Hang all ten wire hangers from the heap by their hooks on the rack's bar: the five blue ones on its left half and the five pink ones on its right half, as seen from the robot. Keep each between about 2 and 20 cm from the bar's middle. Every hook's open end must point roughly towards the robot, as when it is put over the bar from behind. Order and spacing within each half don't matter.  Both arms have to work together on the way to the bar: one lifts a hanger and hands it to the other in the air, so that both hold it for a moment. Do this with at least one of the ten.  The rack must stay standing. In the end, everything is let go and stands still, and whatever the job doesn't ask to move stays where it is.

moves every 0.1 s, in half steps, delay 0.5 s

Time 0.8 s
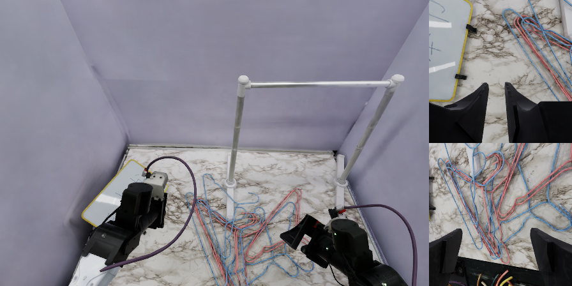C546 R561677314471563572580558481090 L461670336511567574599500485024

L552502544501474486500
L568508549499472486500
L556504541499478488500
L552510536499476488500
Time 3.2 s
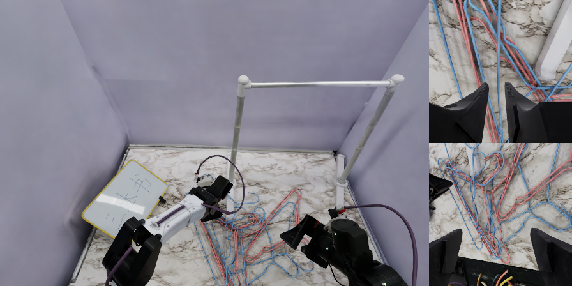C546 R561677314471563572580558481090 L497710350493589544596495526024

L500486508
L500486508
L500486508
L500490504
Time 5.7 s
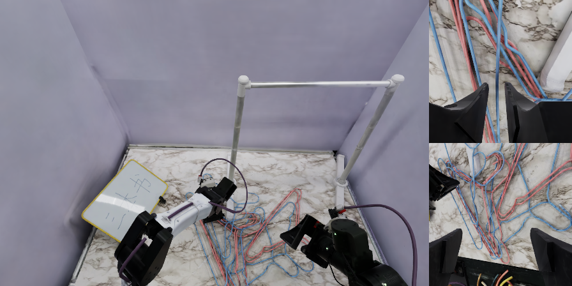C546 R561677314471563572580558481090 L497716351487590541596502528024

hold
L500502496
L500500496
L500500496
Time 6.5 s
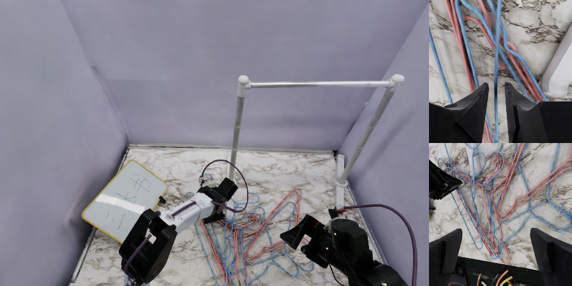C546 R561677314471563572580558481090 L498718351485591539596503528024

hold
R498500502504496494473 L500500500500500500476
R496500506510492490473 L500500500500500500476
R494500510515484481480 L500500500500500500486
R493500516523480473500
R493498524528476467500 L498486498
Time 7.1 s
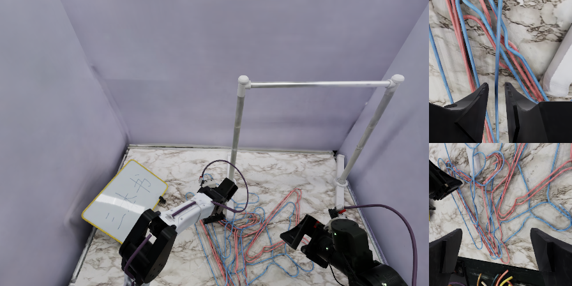C546 R561677314471563572580558481090 L497718350485591539596504528024

R493498528534474462500 L498472498502502498500
R496496534536474460500 L488448493502504496497
R496494534538474458500 L477424489506508490497
R496492534538476460500 L457410478509514484497
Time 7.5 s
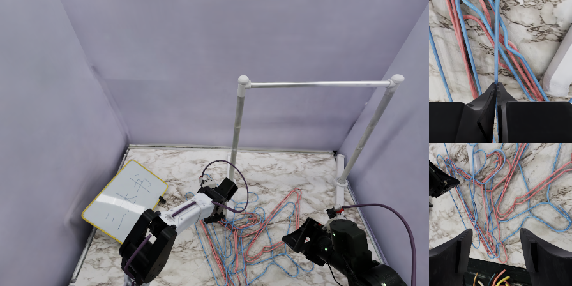C546 R560677314470563572583554488063 L498718350485591539596504528004

R498492532536476462500 L441408471513520475497
R499492530533482468500 L432430469511520477497
R499490528533482470500 L431454473511524475497
R497490528533482470500 L439470473513528471497
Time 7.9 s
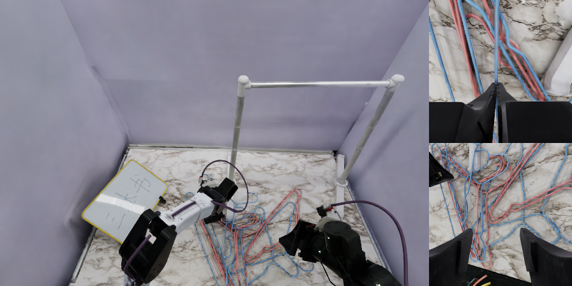C546 R558678315468559574591540507063 L497716349485591538596505527004

R497488526531482473500 L443482471513530471497
R497486526531482473500 L443480471517532469497
R495486524533480470500 L447476476520536465497
R495488522531482473500 L453484478520536467497
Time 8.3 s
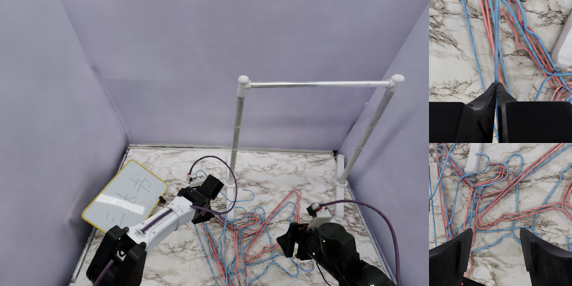C546 R557679317468554578594525522063 L487703344496590543597494522004

R493488522531480473500 L449488474520536467497
R495486524533480472500 L451490472522540467497
R495484522531482475500 L459494474521540469497
R493484522533480472500 L457492470522544467497
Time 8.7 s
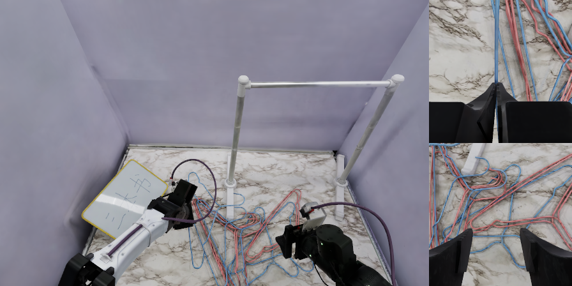C546 R556679319466550580594510534063 L475702338511589545597481513004

R491482520535478472500 L458490468526550465497
R493482520531482477500 L469492469525546469497
R493484520533480474500 L472490465525552471497
R489480521537476472500 L480488459525562471497
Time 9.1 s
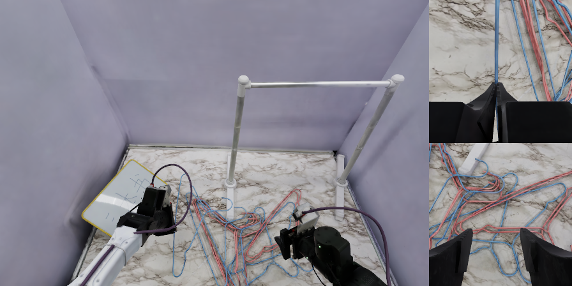C546 R556680320463547581590494544063 L462701333525584548595469505004

R487482521539472468500 L494486462523570475497
R483480519540468466500 L505482476523570481497
R483476519542466466500 L548466500526572493497
R481476517544464466500 L575458516526570501497
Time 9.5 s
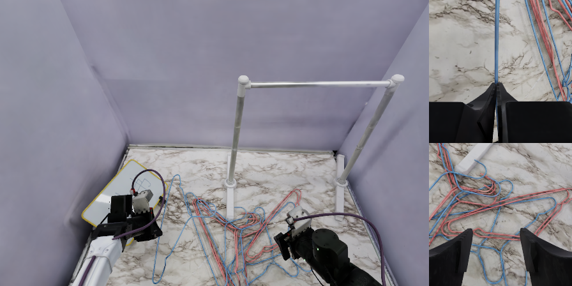C546 R555681322461543581583478551063 L452701330540577550590458492004

R481478515543466468500 L595462526520558509497
R481476515541468470500 L598468533515548513497
R483472513535474476500 L576480530511530516497
R485472513537474476500 L568482539509526520497
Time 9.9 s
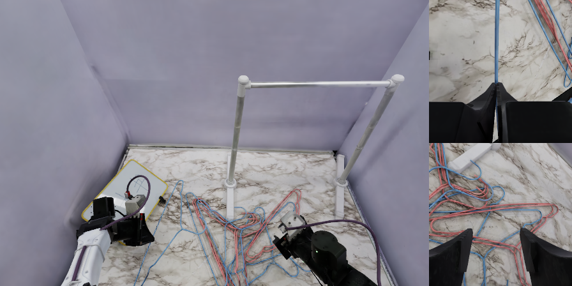C546 R555682324458539582571458557063 L448701326556573540582454468004

R487478513537472474500 L566484543511524522497
R490484510531476479500 L554484540511520518497
R490482510533474478500 L556486533511528516497
R488478509537472476500 L551488528509532516497
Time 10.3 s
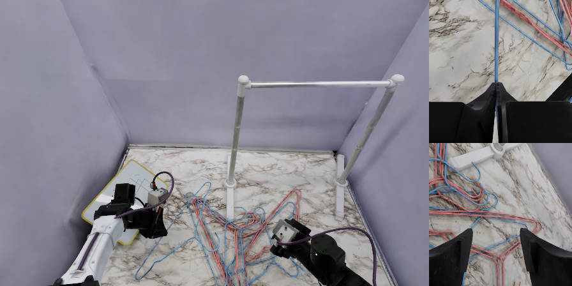C546 R553682325451535580553440560063 L464697329561575527571463440004

R488480505541468472500 L549486530511542514497
R488480501545466472500 L551488522513550511497
R490478496547464472500 L538490508512554507497
R492476490549462474500 L528490503512556503497
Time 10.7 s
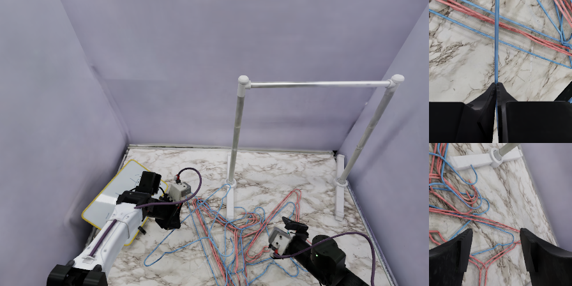C546 R553682326446533577539428558063 L473695334556580522566474430004

R489476486547460474500 L522490497510560500497
R485478483547458476500 L520492495510562498497
R479482483545454478500 L519492487508564494497
R473486481543450480500 L519492481508566490497
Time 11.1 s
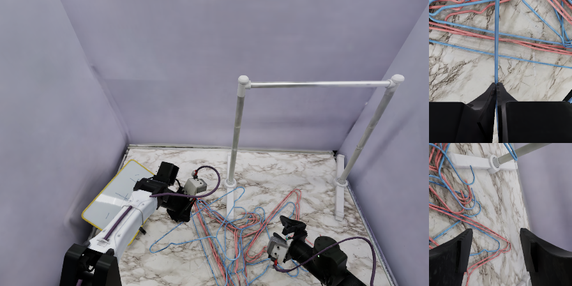C546 R553683326439530574519416550063 L481693339553584515553482417004

R459488482537446486500 L517490477505564486497
R445488483534440490500 L515490475503560482497
R427490487524436499500 L513490475501552482497
R424494492516440505500 L513492475499544482497
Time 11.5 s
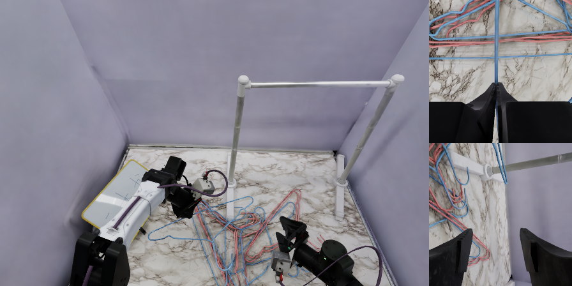C546 R553682325431526568501407536063 L482693341551586507531488406004

R434480493514452509500 L513490479497532482497
R442460499519460511500 L513490483497522482497
R446442501523466513500 L513490485495514484497
R450450504519470511500 L511490487495508484497
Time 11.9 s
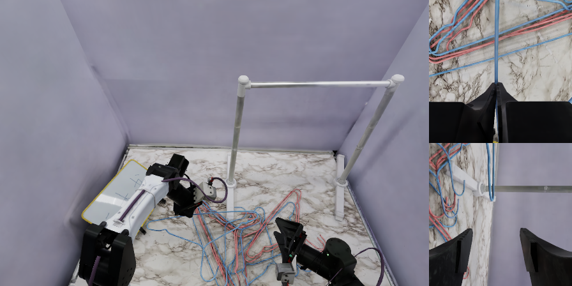C546 R549683324418523553488404524063 L482693340552585496505492400004

R454466500512474509500 L512490489495504486497
R468470498510480508500 L514490491495504486497
R472470499510484508500 L512492491495502486497
R474472501510486508500 L510492494496500490497
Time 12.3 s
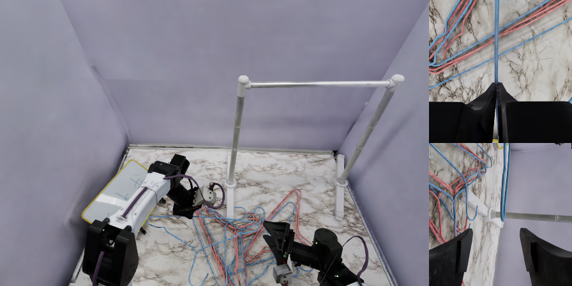C546 R541687325410523536485404523063 L482693339552585490493493401004

R470474501508484506500 L506496496498500492497
R470478501508484506500 L504498498
R472476501508486506500
R478478501508488506500
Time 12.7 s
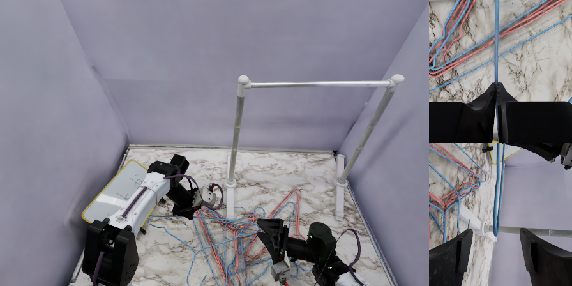C546 R537686325406520529486403521063 L483692338555583488491492401004

R484478499508490504500
R488476501508492504500
R488476501506494504500
R490480500506494504500
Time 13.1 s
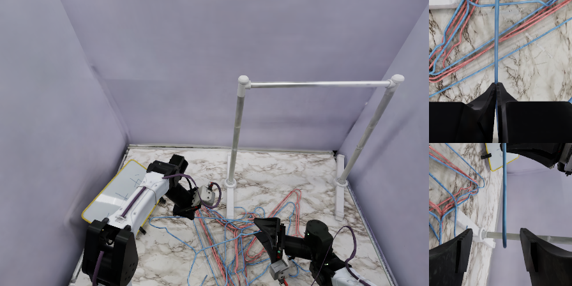C546 R534686326405519525486403520063 L484691337558580487490491401004

R490482498506494504500
R492484498504496504500
R494490498
R498494500
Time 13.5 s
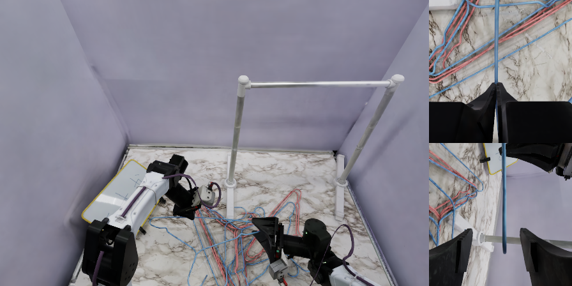C546 R533685326404518523486403519063 L484691337558580487490491401004

hold
hold
hold
hold
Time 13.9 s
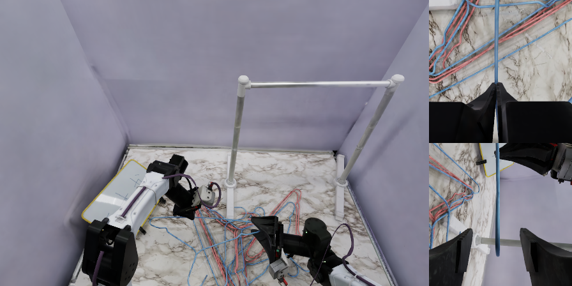C546 R532683326404516521487402516063 L484691337558580487490491401004

hold
hold
hold
R500502500500500498460
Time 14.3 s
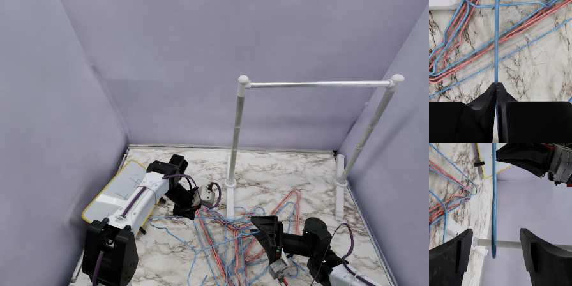C546 R531683326403516521487402516063 L484691337558580487490491401004

R500502500500500498460
R500502500500500498460
R500504500500500498475
R500504500500500498480
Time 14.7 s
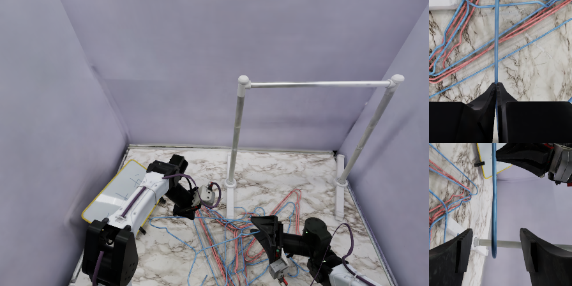C546 R531683326403516521488402516063 L484691337558580487490491401004

R500502500500500500494
hold
hold
hold
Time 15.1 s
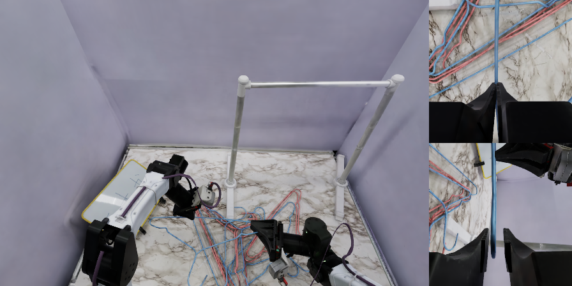C546 R531683326404516521488402517007 L484691337558580487490491401004

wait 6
L498500500500500502527
L498500500500500502527
L500500500500500500524
L504498498
L504496498
L504496498
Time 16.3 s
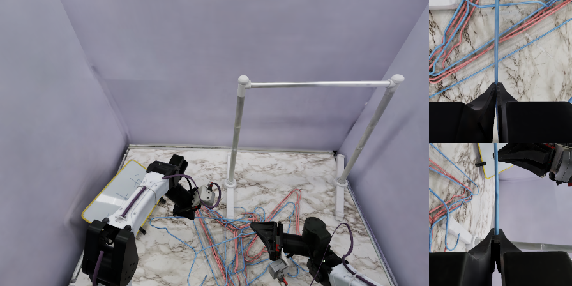C546 R531683326404516521487402517003 L484692337558581487490491401006

L504496498
L504478498504496498507
L504458500512490497507
R520502497 L504434500520484497505
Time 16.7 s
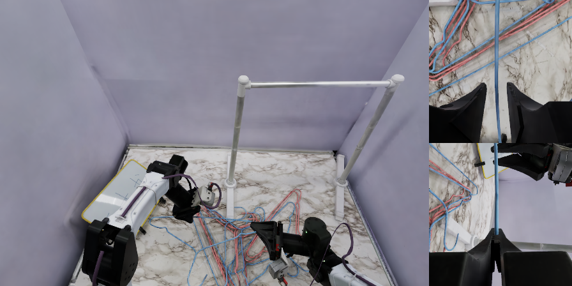C546 R531683326403516521488402516003 L483692338557582488490492401030

R540500496 L504412502530480497500
R566504493496504500498 L502408504534476498500
R583508486492504500498 L502416506534474498500
R585522480484504503498 L502440510528472499487
R583536478476504505498 L503460514522468499487
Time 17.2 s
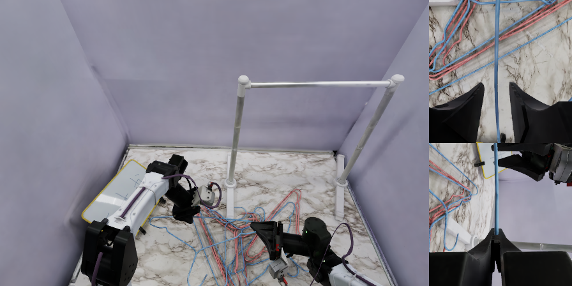C546 R531683326403516521488402516003 L483689338558581491493494400036

R565544475474502505498 L503476516516472499490
R563550475468506509498 L503484518514470497500
R563548475467508512498 L503484520514466495500
R555542477469508511498 L503486520512470495500
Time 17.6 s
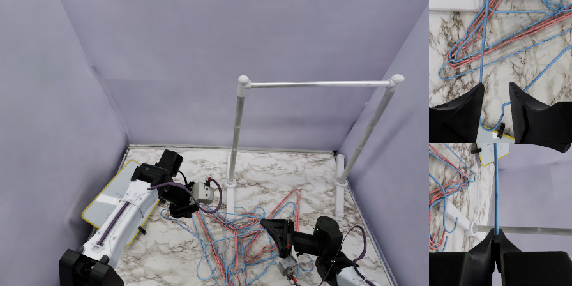C546 R544681328405514529490402517003 L483675337559580511504511401033

R555530477466514510498 L505484520514466493500
R551518474463516512498 L507484524514464491500
R555500473458524510498 L505494520510458492500
R555482475456528510498 L505492522510456490500
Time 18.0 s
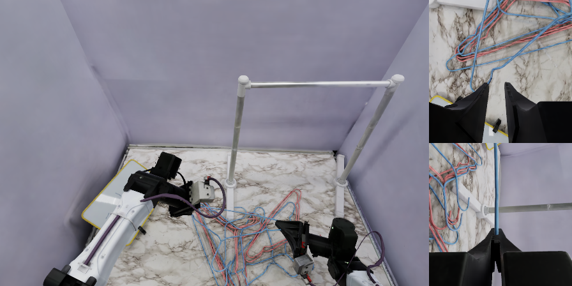C546 R556687328408515535495404529003 L483673336557579521516514402024

R549470474456528510498 L507494524510454490500
R549472472450532508498 L507498524507452488500
R547476468446536509498 L507500526507452488500
R542474466442538509498 L507500526507450488500
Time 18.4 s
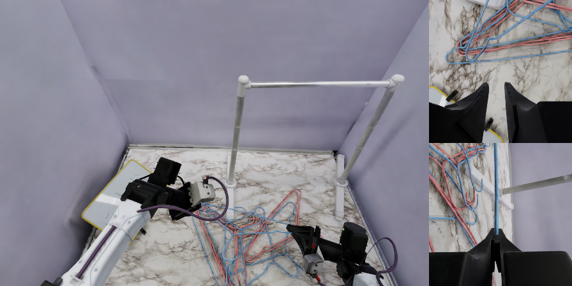C546 R567690327412519544503410544003 L483674336555578531531516406024

R540470462442540509498 L507500526507450488500
R538468464442540509498 L507500524505450488500
R536466466442542509498 L505500524505450488500
R535466468444544509498 L505502526505450488500
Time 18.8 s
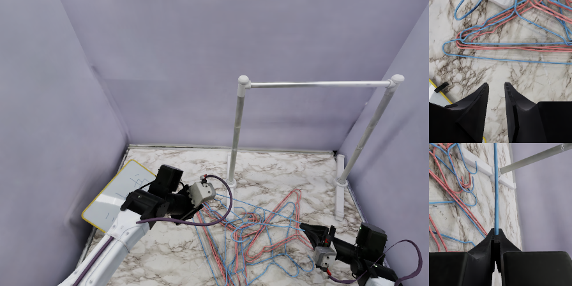C546 R575683326420524555512417554003 L483676336550577540549513414024

R529464473444546511498 L505504524505450488500
R525464477447548513498 L507504524505452488500
R515462487451548514498 L507502524505450486500
R510464496451548516498 L507500524505450486500
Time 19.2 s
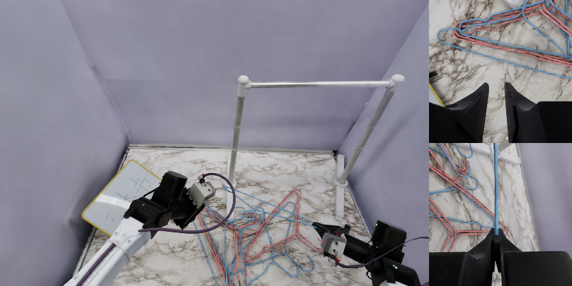C546 R582674324431535564524428566003 L484679335543577547565509425024

R502464510455552518498 L507502522505450486500
R501460520459554520498 L505504522505450488500
R490460535465558522498 L505506520503450488500
R486456545469560521498 L505508520503450488500
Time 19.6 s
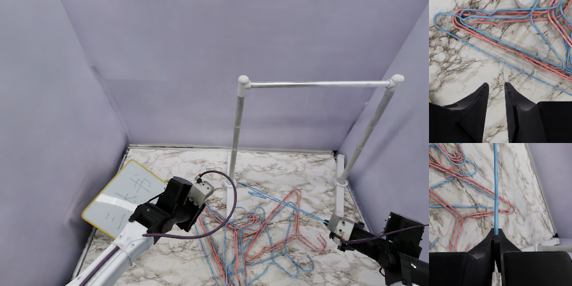C546 R586665322445546569540442571003 L484684335535578552579505439024

R477456555475560523498 L505510522503452488500
R475454565483560523498 L505516522502454490500
R485460555491552518498 L505512522504462492500
R483456559499550516498 L507514522502462492500
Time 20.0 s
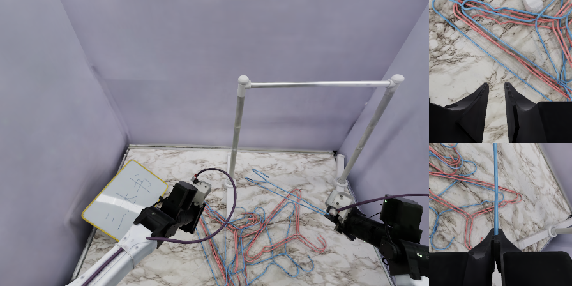C546 R583658326454555570558459570003 L484686334527579555590500456024

R479448563503550518498 L507514520502462494500
R477444561507544516498 L505514520504466494500
R469438566509544518498 L505516518502466496500
R471438565509544518498 L503516518502464496500
